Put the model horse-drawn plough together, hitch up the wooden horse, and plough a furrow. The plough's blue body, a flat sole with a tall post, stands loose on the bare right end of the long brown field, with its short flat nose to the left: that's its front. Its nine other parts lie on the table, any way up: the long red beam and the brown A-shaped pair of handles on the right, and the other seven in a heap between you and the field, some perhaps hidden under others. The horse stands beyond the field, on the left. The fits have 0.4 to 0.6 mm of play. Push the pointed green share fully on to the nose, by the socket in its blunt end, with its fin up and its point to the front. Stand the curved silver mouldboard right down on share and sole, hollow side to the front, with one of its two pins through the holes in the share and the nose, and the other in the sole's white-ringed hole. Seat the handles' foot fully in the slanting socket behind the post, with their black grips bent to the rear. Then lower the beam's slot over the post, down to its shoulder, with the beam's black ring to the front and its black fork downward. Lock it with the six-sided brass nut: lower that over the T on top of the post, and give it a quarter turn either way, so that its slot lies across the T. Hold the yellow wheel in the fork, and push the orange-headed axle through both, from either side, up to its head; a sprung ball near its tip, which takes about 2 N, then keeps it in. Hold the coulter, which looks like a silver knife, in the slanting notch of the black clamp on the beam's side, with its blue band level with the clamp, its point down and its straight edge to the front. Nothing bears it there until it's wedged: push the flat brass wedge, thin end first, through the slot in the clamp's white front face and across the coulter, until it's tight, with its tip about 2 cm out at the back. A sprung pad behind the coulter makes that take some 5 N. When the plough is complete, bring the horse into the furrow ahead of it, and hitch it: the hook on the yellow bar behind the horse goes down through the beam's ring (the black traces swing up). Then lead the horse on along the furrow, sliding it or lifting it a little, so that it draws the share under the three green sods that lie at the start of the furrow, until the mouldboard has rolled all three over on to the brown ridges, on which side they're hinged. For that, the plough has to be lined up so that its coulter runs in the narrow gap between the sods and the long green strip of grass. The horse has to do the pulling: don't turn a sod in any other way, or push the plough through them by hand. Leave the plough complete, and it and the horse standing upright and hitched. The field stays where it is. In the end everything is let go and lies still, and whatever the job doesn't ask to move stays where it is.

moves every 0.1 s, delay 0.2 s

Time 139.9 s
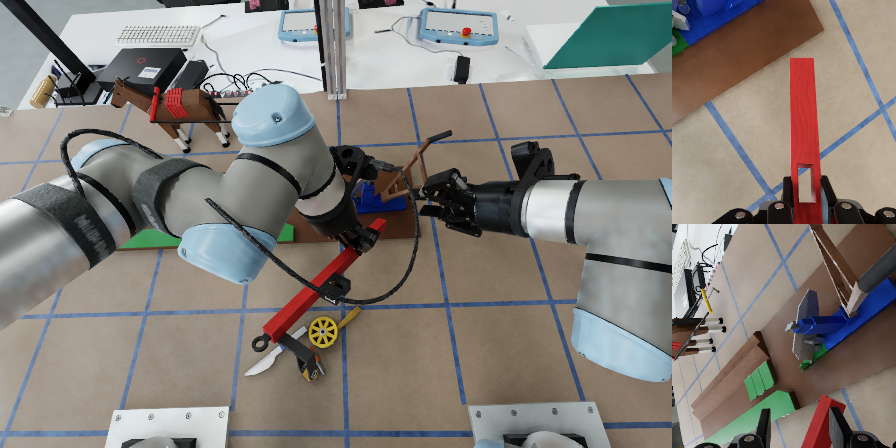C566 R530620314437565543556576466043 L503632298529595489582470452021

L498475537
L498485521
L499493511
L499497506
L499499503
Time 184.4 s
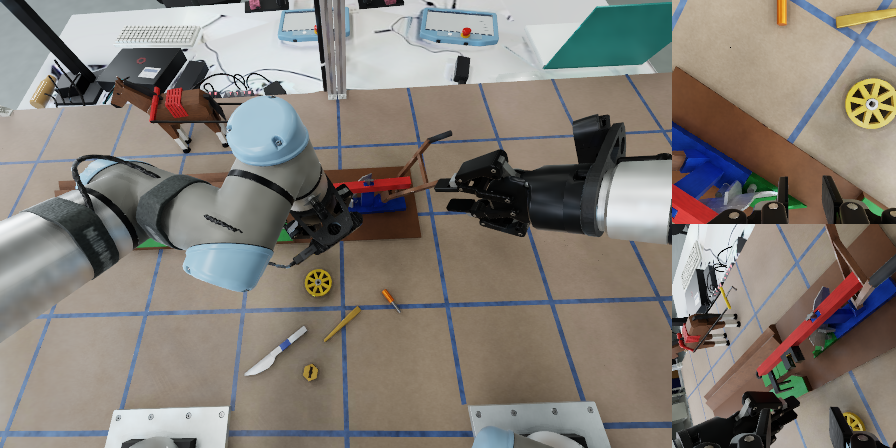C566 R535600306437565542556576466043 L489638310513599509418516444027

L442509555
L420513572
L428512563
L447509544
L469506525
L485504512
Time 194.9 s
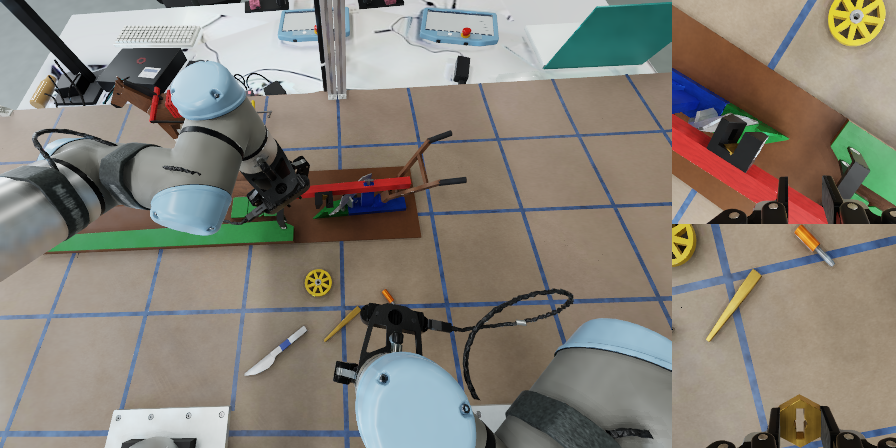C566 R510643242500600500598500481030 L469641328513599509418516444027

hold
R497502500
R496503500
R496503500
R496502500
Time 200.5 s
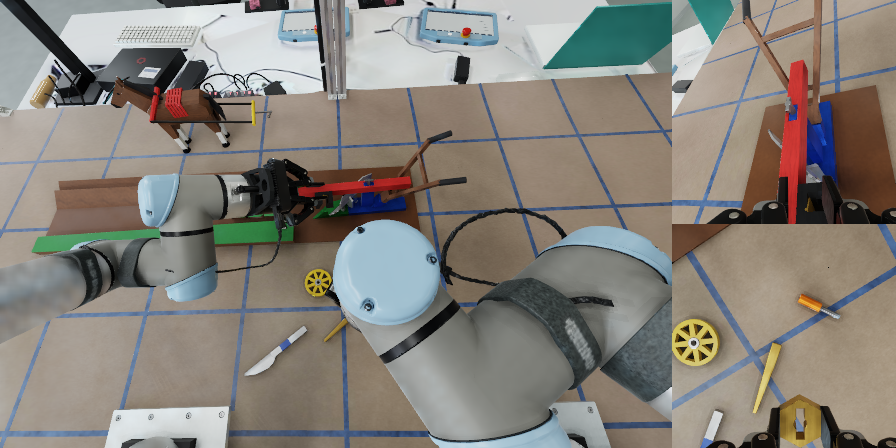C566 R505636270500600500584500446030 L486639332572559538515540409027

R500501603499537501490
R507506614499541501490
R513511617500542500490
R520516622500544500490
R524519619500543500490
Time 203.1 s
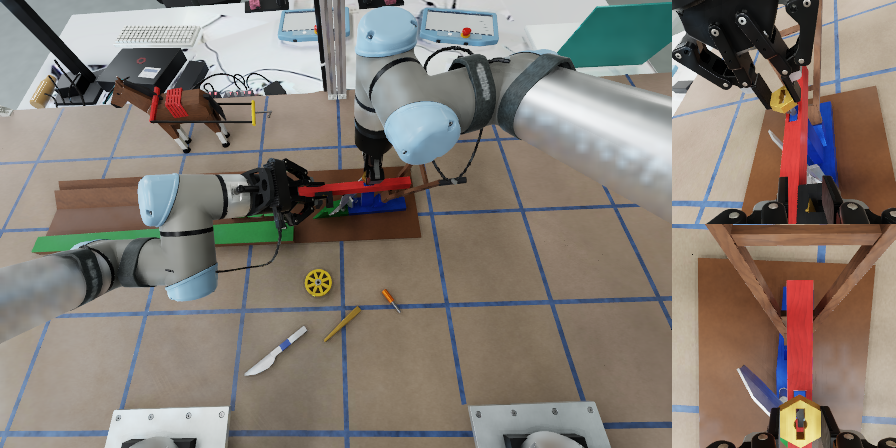C566 R512642342500600500508500400030 L486639332572559538515540409027

R500505499
R500506499
R500506499
R500507498499500499490
R500500500500500500490
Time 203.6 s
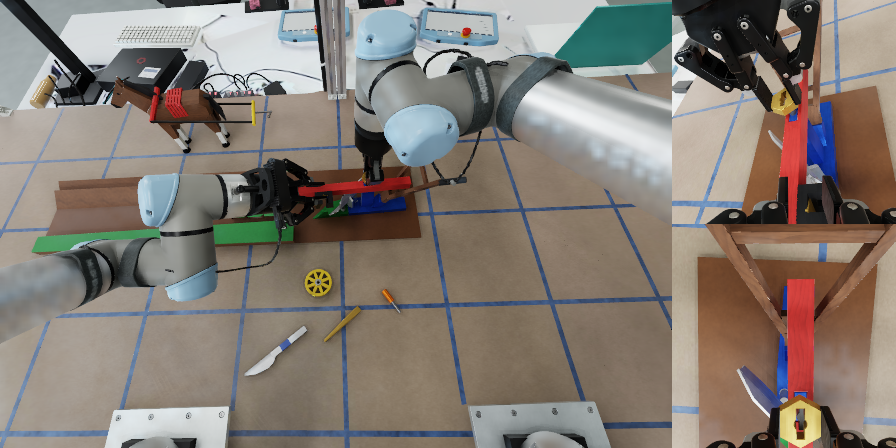C566 R511643343499600500508500400030 L486639332572559538515540409027

hold
R500499500
hold
R500497498
R500494497
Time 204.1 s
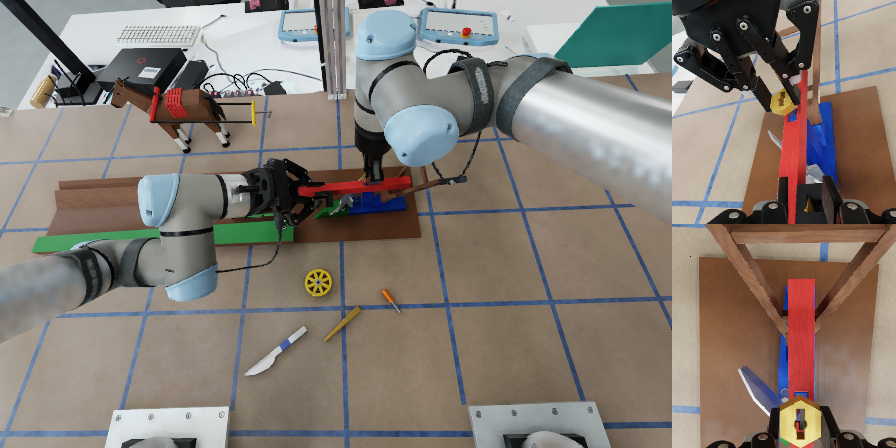C566 R511643343499600501508501400030 L486639332572559538515540409027

R500495497
R500495497
R500496498
R500497498
R500498499
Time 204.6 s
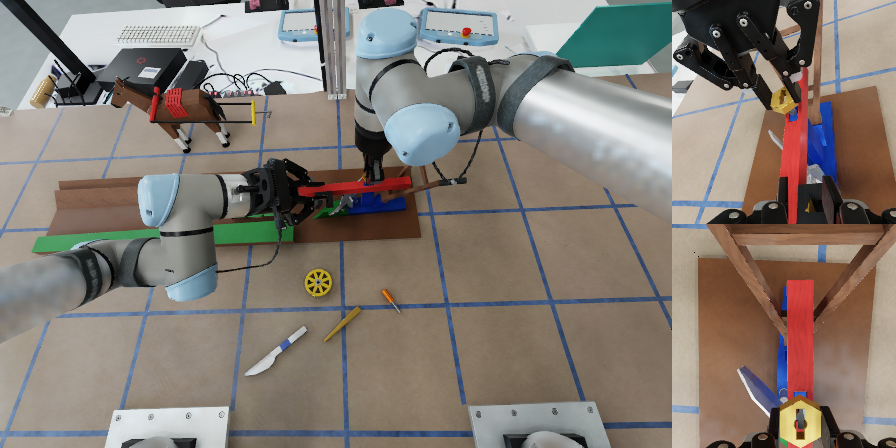C566 R512643342499600500508500400030 L486639332572559538515540409027

R500498499
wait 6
R500502499500500499490
R500503499501501499490
R500504499
R500504500
R500504500
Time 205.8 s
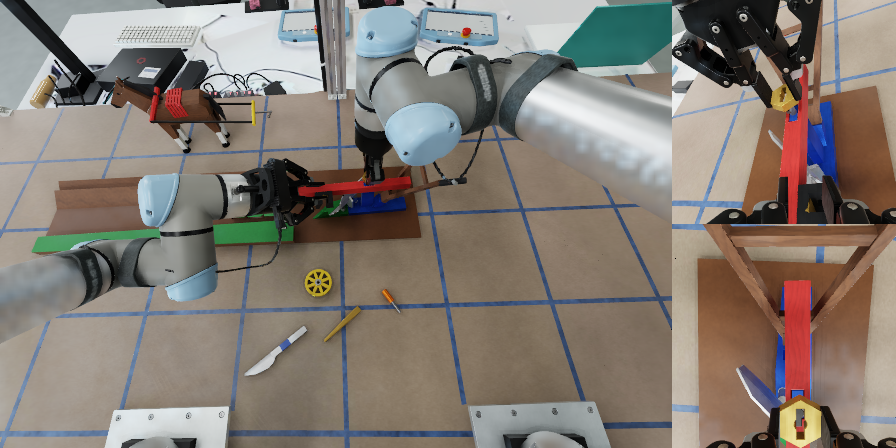C566 R512642342500600500508500400030 L486639332572559538515540409027

R500504501
R500504501
R500505501
R500506500
R500507500
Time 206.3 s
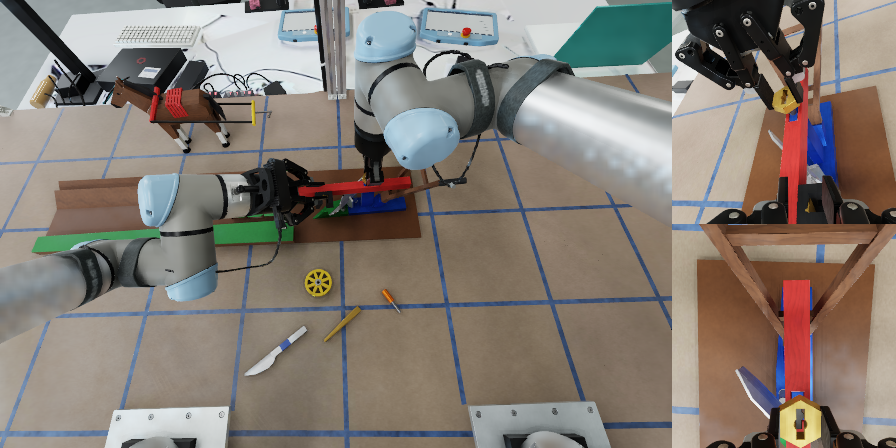C566 R512643342500600501507501400030 L486639332572559538515540409027

R500507500
R500507500
R500506500
R500506500
R500506500
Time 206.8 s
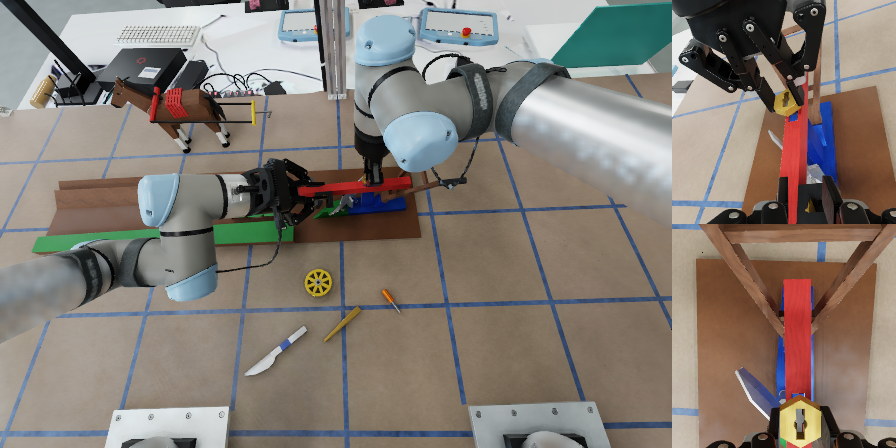C566 R512644342500600501507501400030 L486639332572559538515540409027

R500506500
R500507500
R500507500
R500506500
R500505500
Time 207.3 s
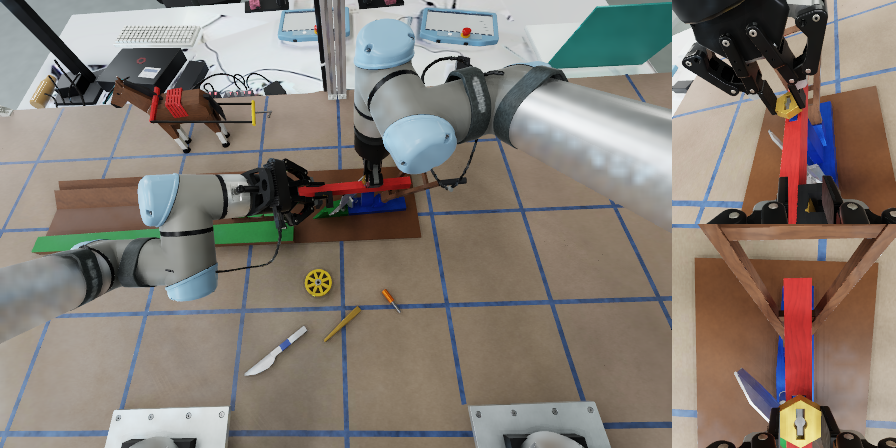C566 R511645342500600501507501400030 L486639332572559538515540409027

R500505500
R500505500
R500505500
R500504500
R500503500
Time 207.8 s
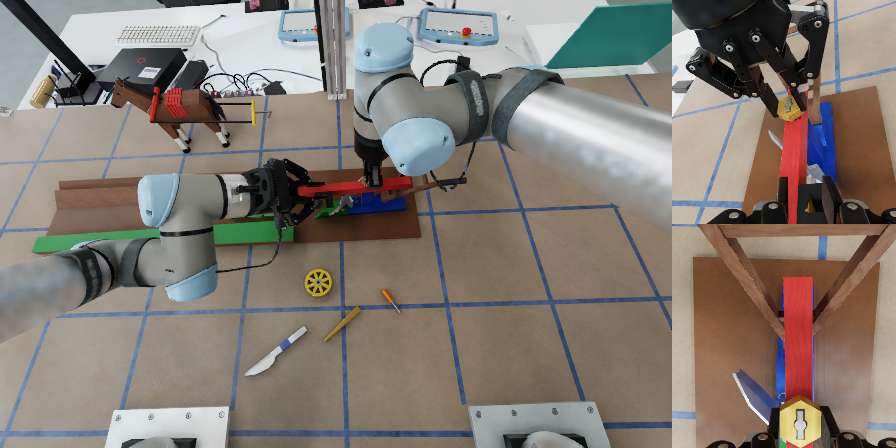C566 R511646342500600501507501400030 L486639332572559538515540409027

hold
hold
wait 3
R500500500500477499490
R500500500500454499490
R500500500500433499490
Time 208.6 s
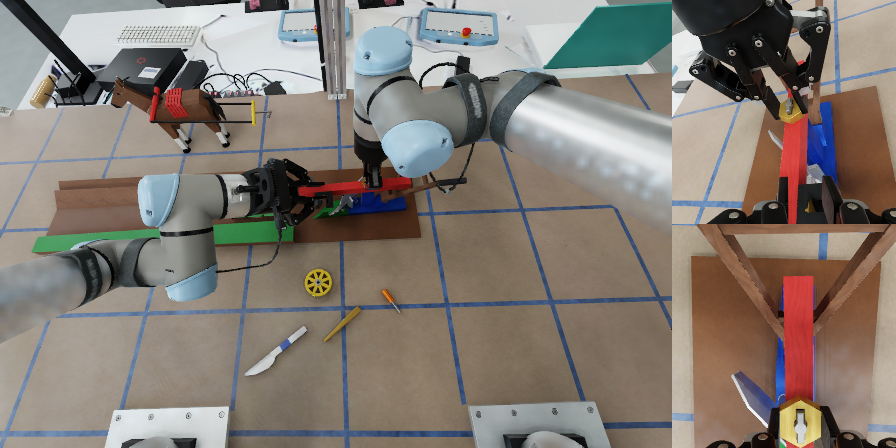C566 R511647342500600501508501400030 L486639332572559538515540409027

R500500500500419499490
R500500500499412499490
R500500500499409499490
R500500500499406499490
R500500500499404499490
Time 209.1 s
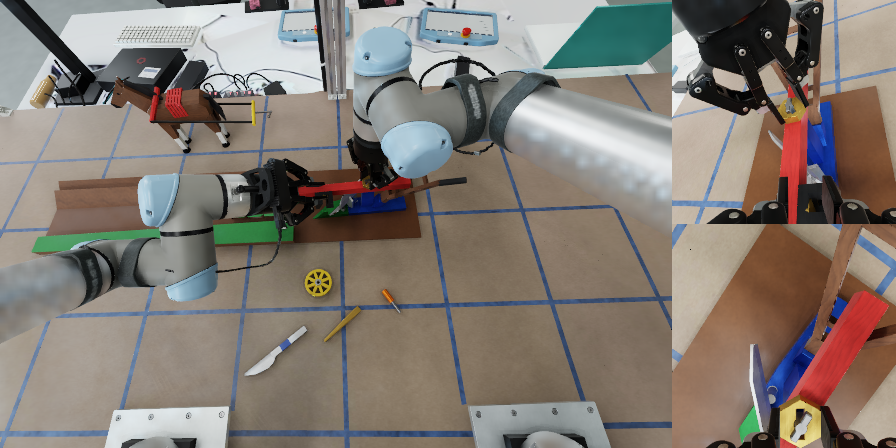C566 R511647342501600501566501425030 L486639332572559538515540409027

R500500500500424499490
R500500500500444500490
R500500500500464500490
R500500499500480500490
R500500499500491500490
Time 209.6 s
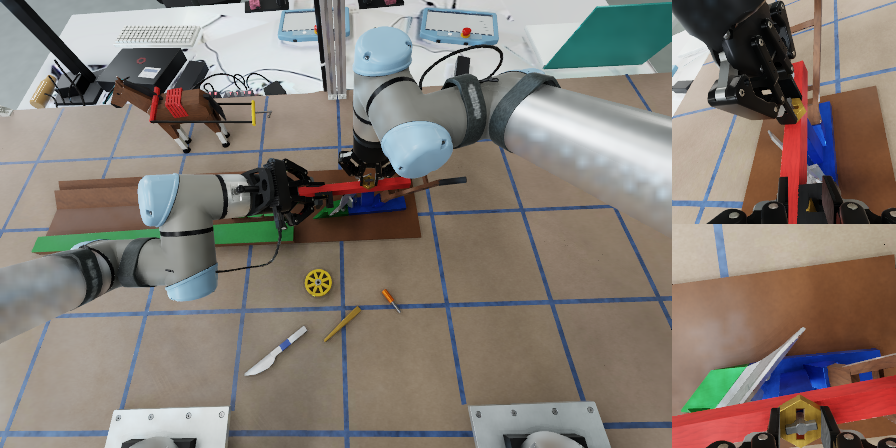C566 R511647342500600501600500495030 L486639332572559538515540409027

R500500499500496500490
hold
hold
hold
R500500499499500500540
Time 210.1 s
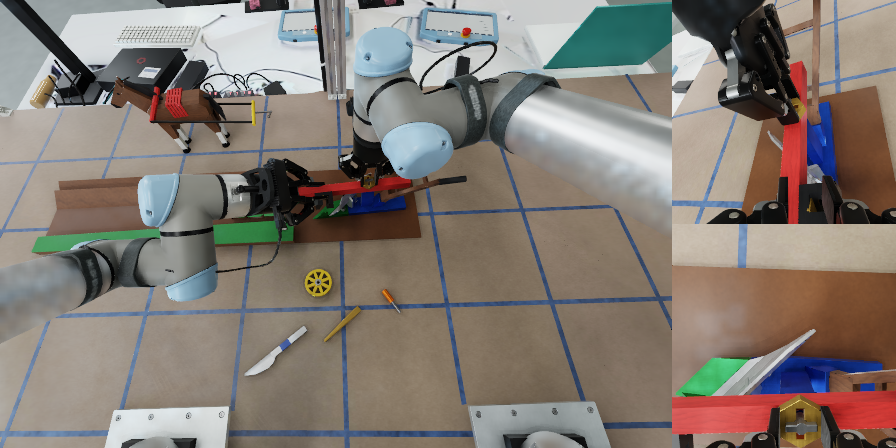C566 R511647342500600502600500507030 L486639332572559538515540409027

R500500499499500500540
R500500499499500500540
R500500499500500500540
R500499500500500500540
R500498501500500500529
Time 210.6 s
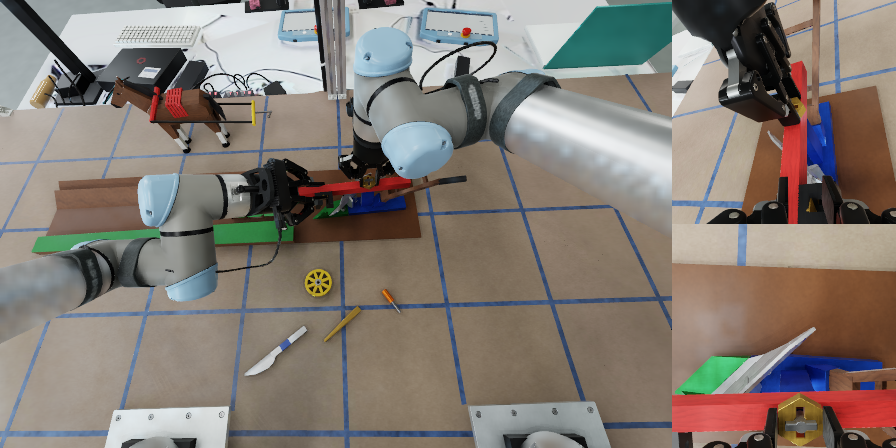C566 R511648342500600501600499508043 L486639332572559538515540409027

R500498501500500500514
R500498501500500500510
R500499500500500500507
hold
hold
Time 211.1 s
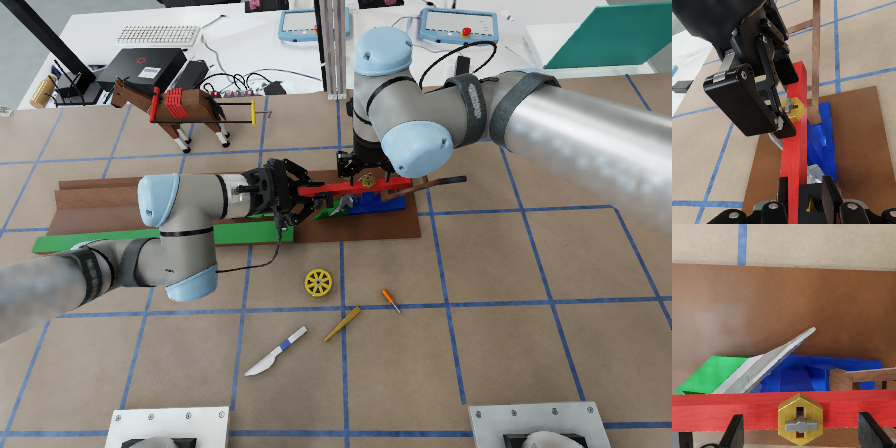C566 R511647342501600501600499508079 L486639332572559538515540409027

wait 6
R500483500
R500465500
R500449500
R500437501
R500449501
R500463500
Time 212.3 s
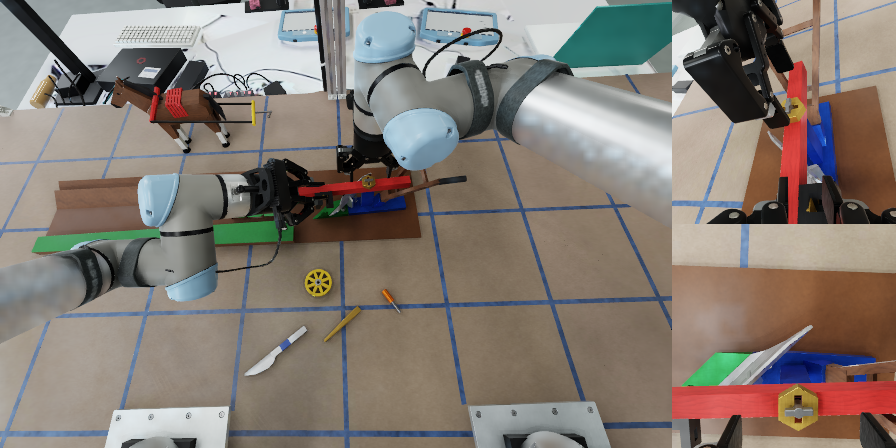C566 R511641342501600501600499508080 L486639332572559538515540409027

R500478500
R499489500
R499494501
R499497501
hold
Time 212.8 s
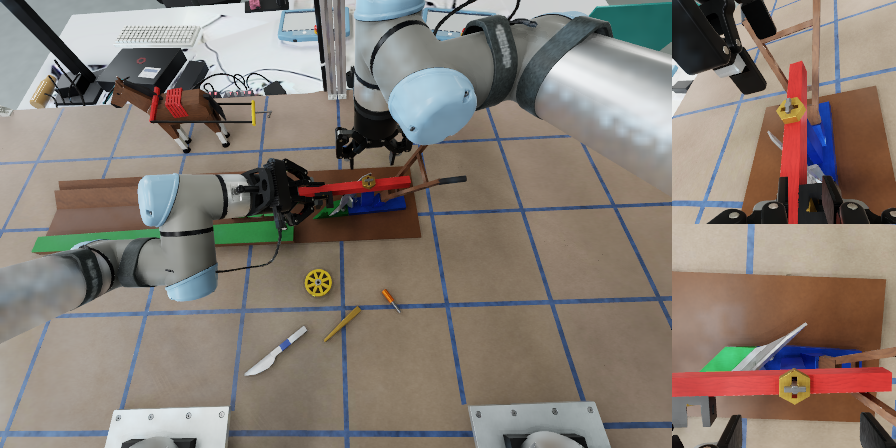C566 R511631342501600501600499508080 L486639332572559538515540409027

hold
hold
L486490498502502501500
L472480496503504503500
L459471495505506504500
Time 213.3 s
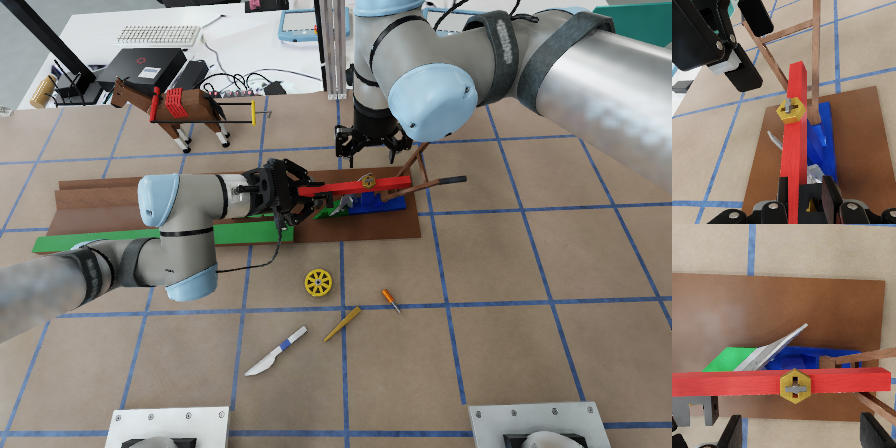C566 R511630342500600501600499508080 L486639332572559538515540409027

L450465493506508505500
L460472494505507504500
L472480495504505503500
L484489497502503502500
L492494498
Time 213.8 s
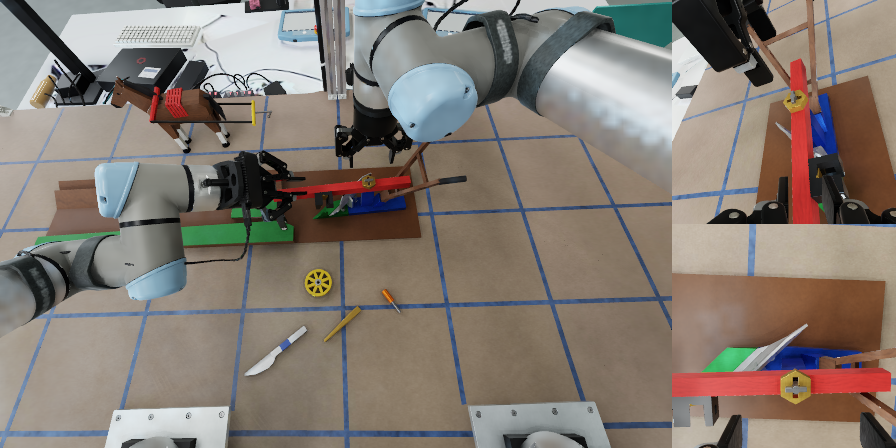C566 R511630342500600501600499508080 L475631331572560536508544411027

L496498499
L498499500
hold
hold
L498500501
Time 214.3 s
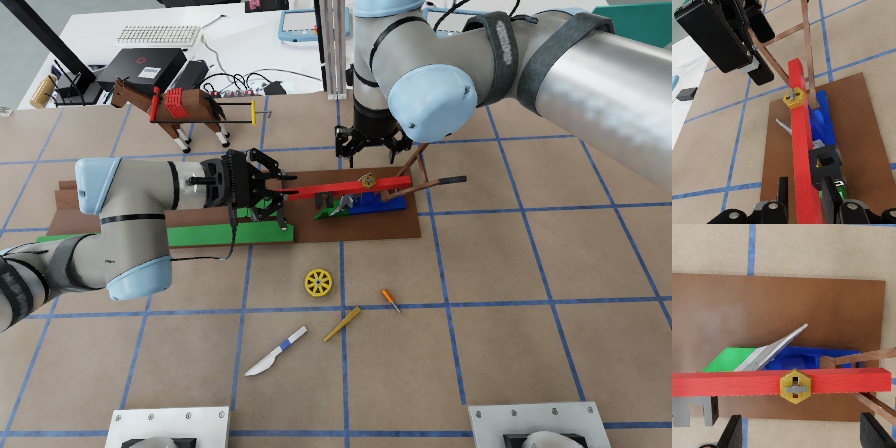C566 R511630342500600501600499508080 L472629330571560535506546411027

L494503501502502502500
L488507500504505504500
L481512500507508506500
L474516499509511509500
L468519498511513510500
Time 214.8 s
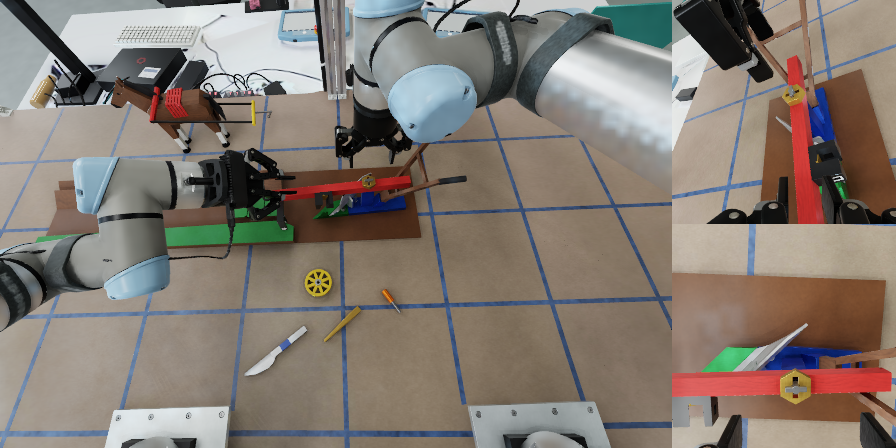C566 R511630342500600501600499508080 L471630331571561535504547412027

L464522496512515511500
L463523494512516511500
L464522493512516511500
L468520492511515510500
L473517493510513508500
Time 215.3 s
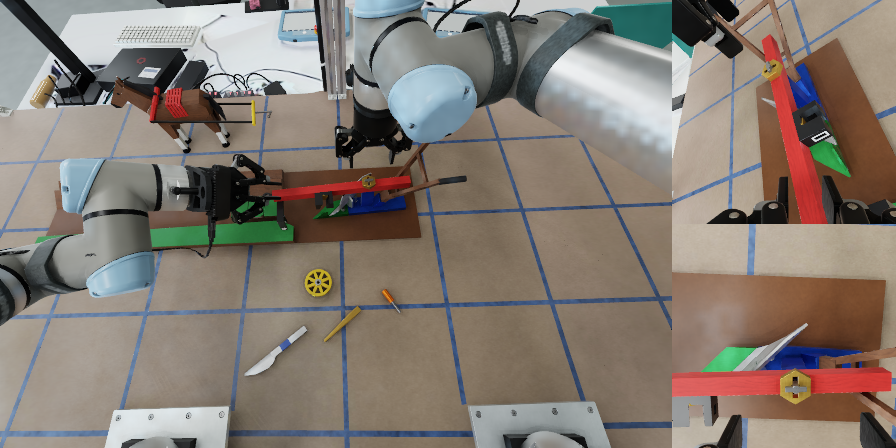C566 R511630342501600501600499508080 L461635330570564533487556418027

L480513494507510506500
L487509496505507504500
L492506497502504502500
L496504498
L498503498
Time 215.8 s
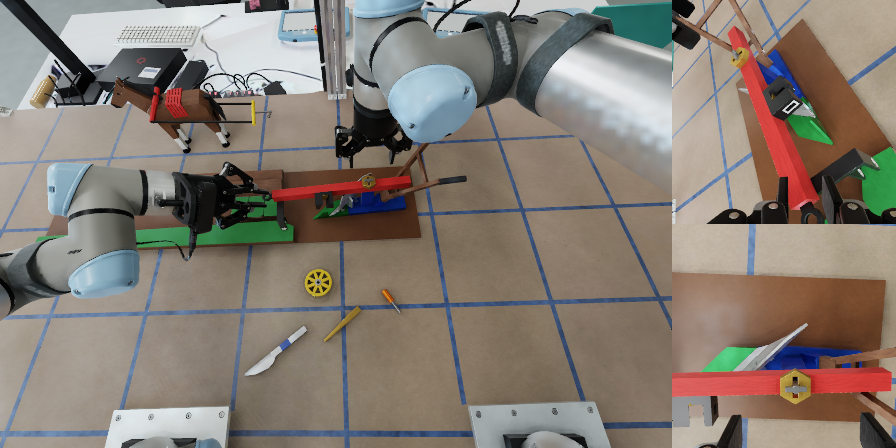C566 R511630342501600501600499508080 L454639329568566530472562427027

L500502499
hold
R490510491500496500500
R465534467500486500500
R436567430500473500500
R440563433500475500500
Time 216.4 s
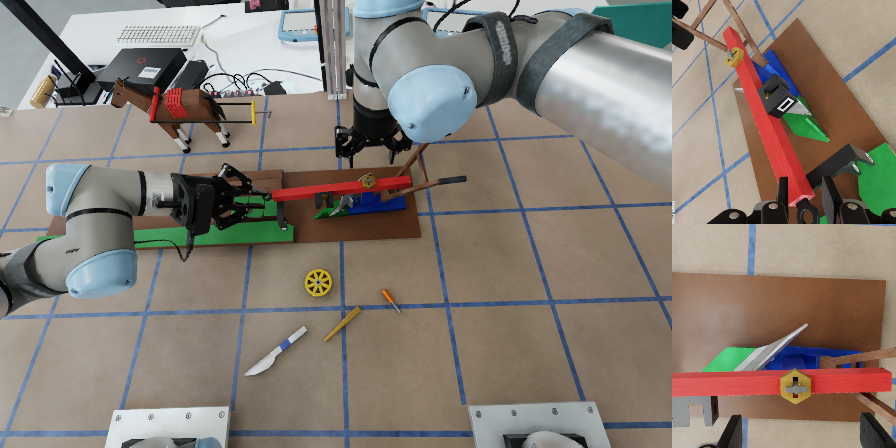C566 R510631341500600501600499508080 L453640328568567530471562427027

R426585400499466500500
R446566420499473500500
R442578394499467500500
R459559417499475500500
R460563403499472500500
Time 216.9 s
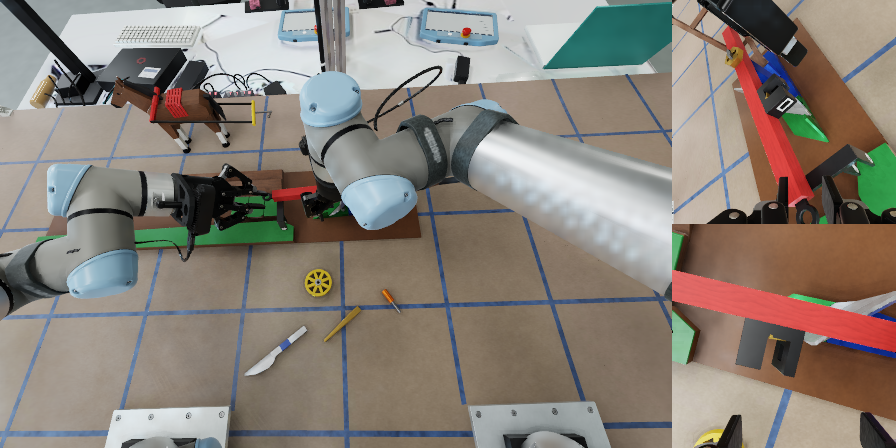C566 R492650320500600501594500535080 L453640328568567530471562427027

R470553413499475500500
R479540433500481500500
R487526455500487500500
R494515474500493500500
R497508487500497499500
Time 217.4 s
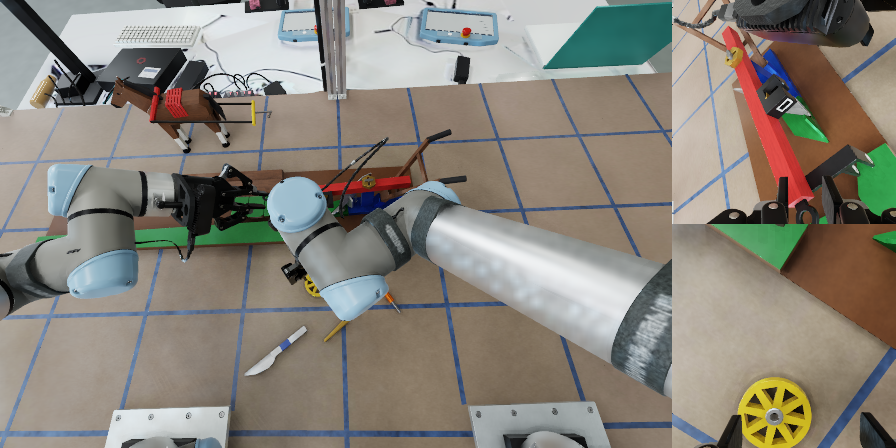C566 R481667294500600500581500559080 L453640328568567529471562427027

R499504493
R500503496
R500502498
hold
hold
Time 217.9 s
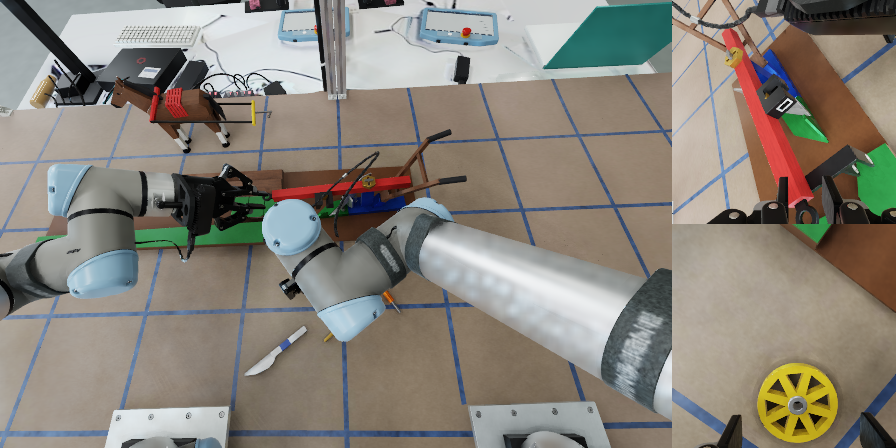C566 R480670290500600500578499562080 L453640328568567529471562427027

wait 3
R500503501
R500506501
R500509501
R500511501
R501512500500499501500
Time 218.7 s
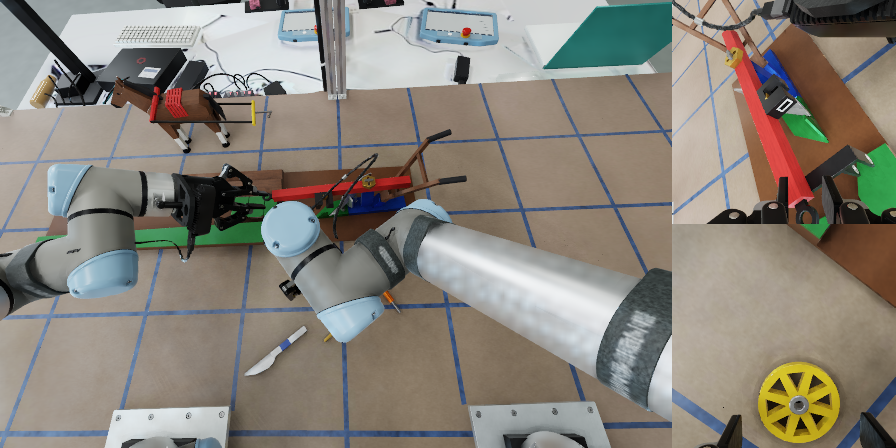C566 R480670289501600500578499562080 L453640328568567529471562427027

R501511500
R501511500
R500510500
R500508500
R500507500
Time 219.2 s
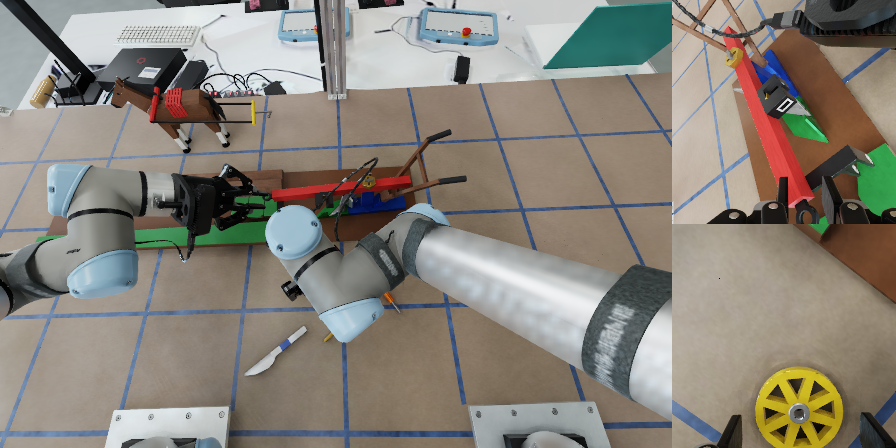C566 R480674290500600500578500563080 L453640328568567529471562427027

R500506500
R500506500
R500506500
R500505500
R500505500
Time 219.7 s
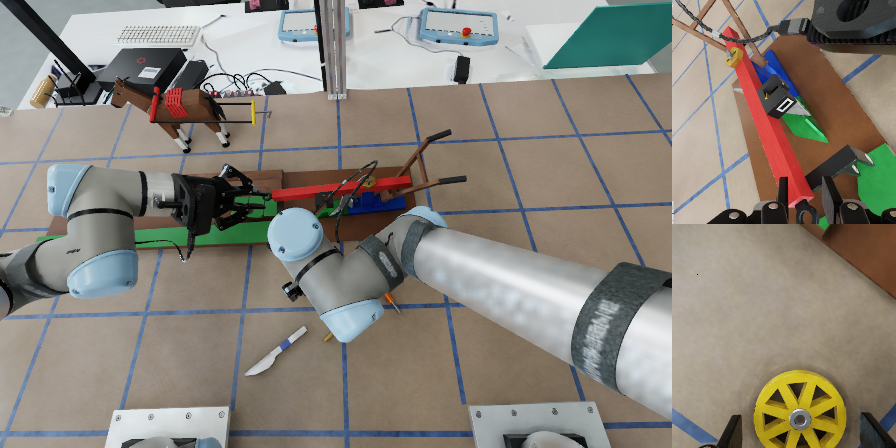C566 R480676290500600500578500563080 L453640328568567529471562427027

R501505500
R501505500
R501505500
R500505499
R500504499
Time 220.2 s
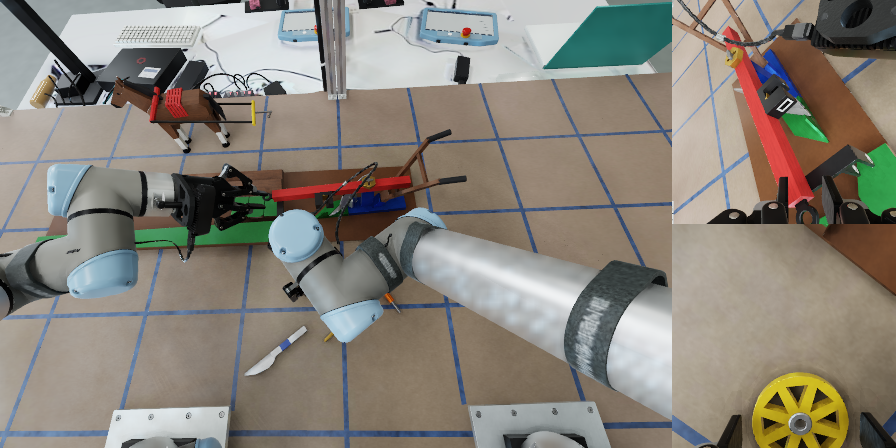C566 R480677290500600500578500563080 L453640328568567529471562427027

R500504499
R500504499
R500504500
R500504500
R500503500
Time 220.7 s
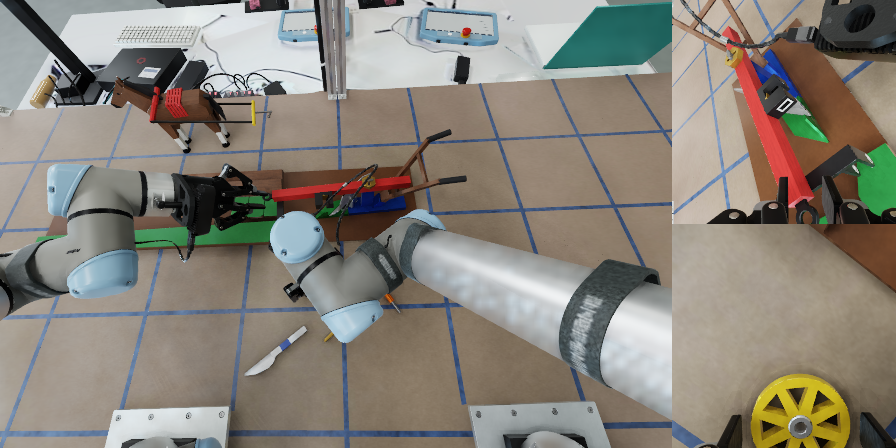C566 R480678290500600500578500563080 L453640328568567529471562427027

R500502500
hold
hold
hold
R500501499499500500460
R500500500499500500460
